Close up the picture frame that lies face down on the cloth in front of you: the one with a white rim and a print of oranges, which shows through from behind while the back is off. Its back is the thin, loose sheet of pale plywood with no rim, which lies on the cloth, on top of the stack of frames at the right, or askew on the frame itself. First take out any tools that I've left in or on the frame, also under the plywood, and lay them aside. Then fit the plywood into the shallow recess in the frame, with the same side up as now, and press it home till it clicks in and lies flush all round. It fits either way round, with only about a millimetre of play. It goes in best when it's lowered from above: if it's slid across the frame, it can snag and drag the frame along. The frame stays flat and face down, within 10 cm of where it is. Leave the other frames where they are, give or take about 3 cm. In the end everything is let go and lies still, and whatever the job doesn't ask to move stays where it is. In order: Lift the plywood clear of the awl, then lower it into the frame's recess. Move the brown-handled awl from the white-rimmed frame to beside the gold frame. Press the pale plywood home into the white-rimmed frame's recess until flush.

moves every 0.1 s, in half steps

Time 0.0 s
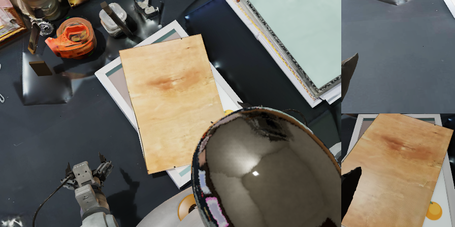C573 R539811347449558563579501562092e633736235 L437843321472560575593497537093e489762188

R507530517492506498485 L517508516497506485491
R511562535481514497485 L531516532491512470491
R517592557474522493465 L535514550489516460481e426518542
R522606566470524493473e457580568 L541518556488520455486e409518556
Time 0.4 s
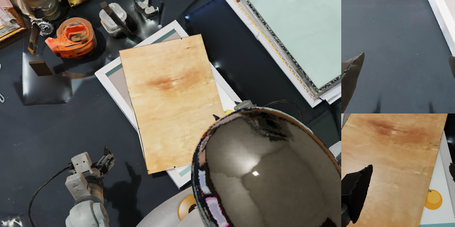C573 R542825353458569559585508552067e626746240 L445846328495569572593477529079e480764194

R522612570470526493460e459578585 L547524557484522453479
R523616571469524490471 L547526557485520451485
R520618565468524492460 L545526556485520451478e408506596
R521616568470526493472e443558594 L543532550485520451484e378488603
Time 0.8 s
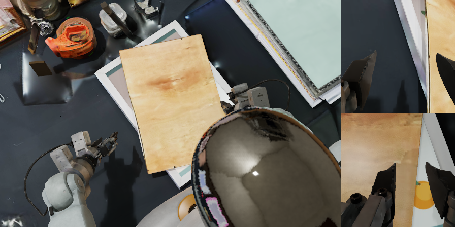C573 R546848366471583548593513534022e616760256 L456850341532570564582446519056e463766212

R518612551478520495478e467538591 L546538549484520453478
R515606535485510494490 L549546544481520454485
R512594511490506497491 L549554535483516464485e441470641
R504576505494502499500e501504548 L542564527485512476491
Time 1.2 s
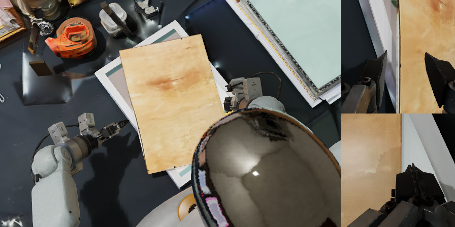C573 R548866373476588542596514525000e610765269 L468856351559562552565425514036e446761236

R502544496e520496540 L545560513490506488494
R506516501 L537552506495500497500
L515532497
Re508496506 L507510499e497496514
